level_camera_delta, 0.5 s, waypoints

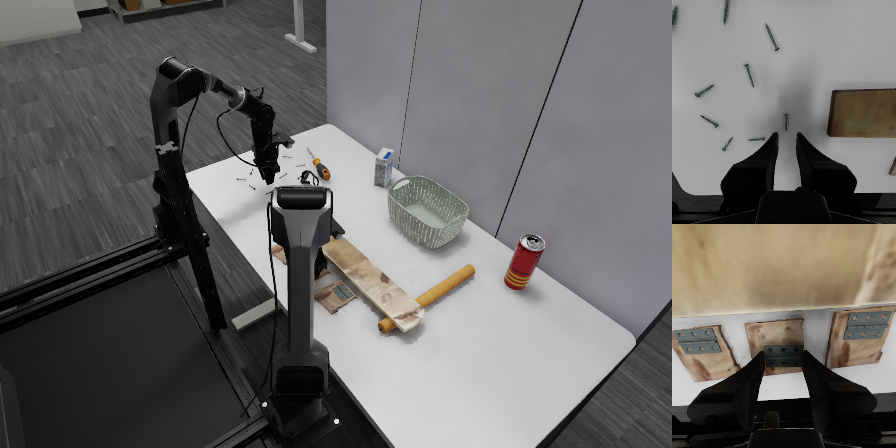R -61 816 740, -1 100 -1, 53 0 -85, 45. L -201 781 1077, 0 100 -1, 56 0 -83, 22. Camera 840, 0 67 74, 100 -1 0

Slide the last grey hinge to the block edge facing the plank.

R509498510501499500495 L500500500501499501499
